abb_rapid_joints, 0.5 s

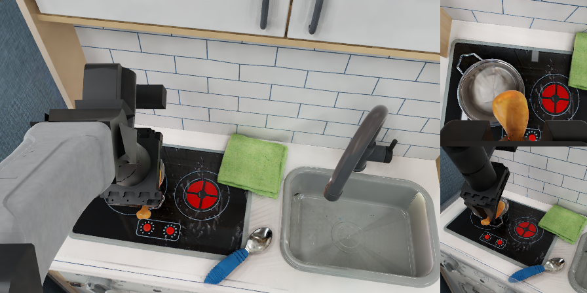R joints 9 99 64 -32 5 2, 350 43 123, 40 -2 -92, 8 -99 6, 16. Camera 95 -108 679, 55 8 -83, 15 -99 0
MoveAbsJ [8.9,99.4,64.2,-31.7,4.6,2.5], vmax, fine, tool0;
g_MoveTo 16.1;

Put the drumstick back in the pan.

MoveAbsJ [11.8,103.8,69.9,-29.9,4.6,2.6], vmax, fine, tool0;
g_MoveTo 10.2;
